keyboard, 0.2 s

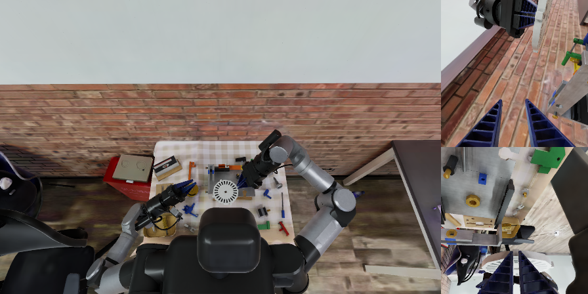R 84 974 289, -47 84 -25, 36 -7 -93, 9. L -124 981 309, 86 -29 43, 36 93 -9, 31. Camera 1296, 0 89 45, 100 0 0

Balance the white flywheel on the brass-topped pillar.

R> a1 x9 L> d7 r2 s3 i2 e4 j3 x1
